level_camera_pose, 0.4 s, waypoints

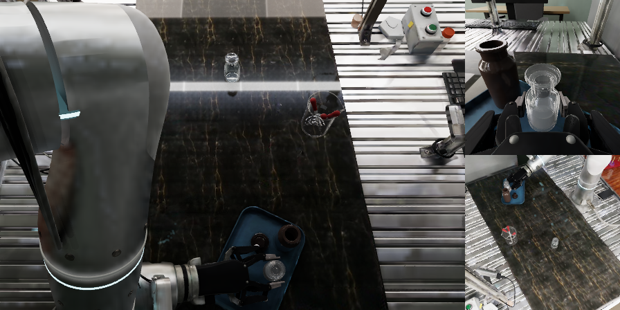R 90 793 38, 93 34 13, 14 0 -99, 45. Camera 837, -1 93 37, 100 1 0
R523698260593534513514500401045

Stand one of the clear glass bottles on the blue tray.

R523698260593534512513500401060
